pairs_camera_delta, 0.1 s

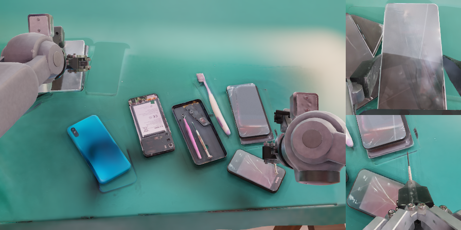R 216 90 931, 1 17 99, 100 2 -2, 3. L -256 -120 1058, -4 -9 99, 100 -5 4, 76. Camera 853, 0 -57 -82

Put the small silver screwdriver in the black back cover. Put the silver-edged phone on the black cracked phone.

R: position x=-33 y=-11 z=+10 rotation rx=+0.0 ry=-2.9 rz=-4.0 grip=-3 | L: position x=-29 y=+1 z=+1 rotation rx=+0.0 ry=-5.0 rz=-8.1 grip=-13
